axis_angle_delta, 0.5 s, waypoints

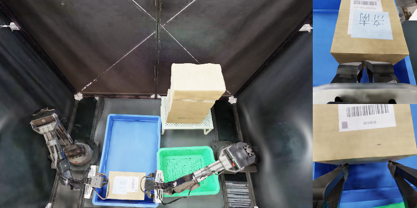R -171 41 108, 3 69 -72, 100 -5 0, 64. L -161 265 128, -5 -66 -75, -100 3 3, 0. Camera -166 8 1139, 44 -1 -90, 1 -100 2

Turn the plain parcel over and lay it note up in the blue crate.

right position: 0.9 0.8 -1.9; rotation: 0.95 -0.32 -0.06 1.6
left position: 0.6 -0.5 -3.1; rotation: -0.38 -0.92 -0.09 2.7
